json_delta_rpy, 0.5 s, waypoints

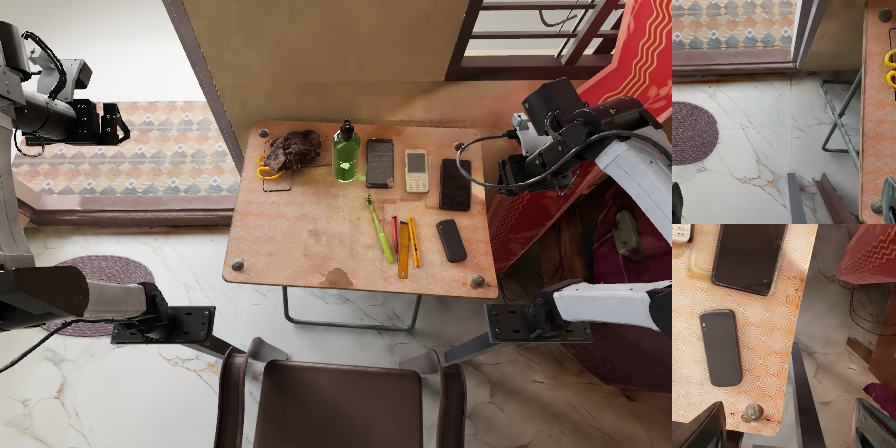R 226 -323 198, 19 3 -98, 14 -99 0, 61. L 274 444 313, 45 -1 -89, -1 -100 0, 98. Camera -151 22 843, 42 1 -91, 0 -100 -1

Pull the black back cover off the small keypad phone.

{"right": {"position": {"x": -34.4, "y": 83.6, "z": -126.9}, "rotation": {"roll": -2.3, "pitch": 11.4, "yaw": 2.2}, "grip": 0.61}}
